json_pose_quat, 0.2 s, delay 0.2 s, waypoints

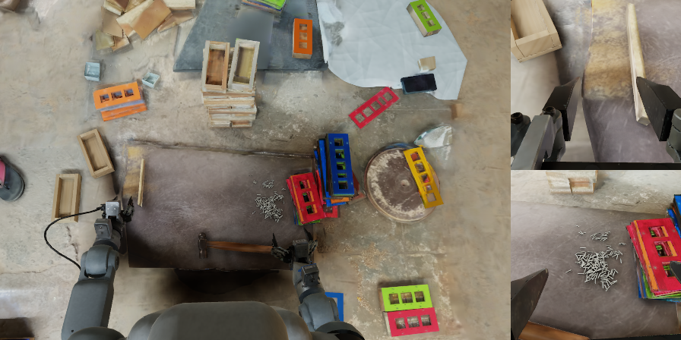R 302 -214 198, 81 13 -57, 17 -99 1, 101. L 437 349 76, 78 0 -62, 1 -100 0, 48. Camera 126 -3 1387, 30 -8 -95, -2 -100 8
{"right": {"position": [0.302, -0.214, 0.198], "rotation": [0.034, -0.882, -0.077, -0.463], "gripper": 0.101}, "left": {"position": [0.437, 0.349, 0.076], "rotation": [0.000, 0.900, 0.003, 0.436], "gripper": 0.048}}

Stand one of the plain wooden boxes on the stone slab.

{"left": {"position": [0.432, 0.416, 0.078], "rotation": [-0.005, 0.913, 0.010, 0.409], "gripper": 0.071}}
